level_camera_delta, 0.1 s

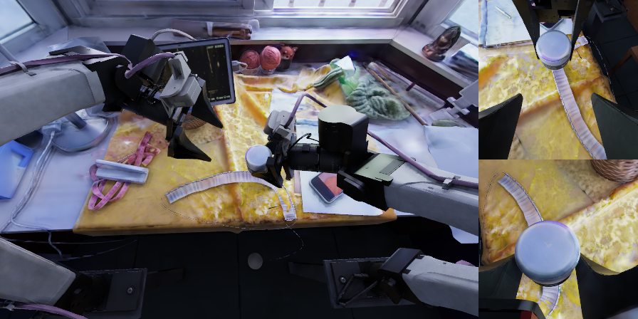R 55 442 213, -87 41 27, 31 2 95, 63. L -53 375 235, 91 33 -24, -24 -1 -97, 87. Camera 547, 1 90 44, 100 -2 0

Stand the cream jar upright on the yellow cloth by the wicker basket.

R468491502503495504459 L500500500
